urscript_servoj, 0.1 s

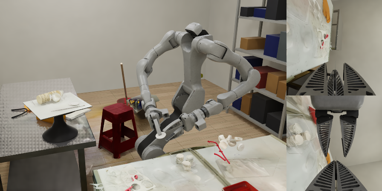R joints -31 -9 -106 -76 -18 4 -19, 389 387 171, 18 97 -13, 29 7 96, 1. L joints 148 5 -25 -135 -116 6 2, 360 416 177, 95 14 -29, 29 8 95, 52. Camera 956 1687 911, -32 -88 -34, -94 34 0
servoj([-0.5333, -0.1613, -1.8584, -1.3260, -0.3159, 0.0715, -0.3345]) # right
rq_move(252) # right
servoj([2.5918, 0.0862, -0.4389, -2.3567, -2.0289, 0.0963, 0.0406]) # left
rq_move(144) # left

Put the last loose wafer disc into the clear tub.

rq_move(255) # right
servoj([2.5996, 0.0767, -0.4270, -2.3675, -2.0073, 0.0885, 0.0367]) # left
rq_move(220) # left
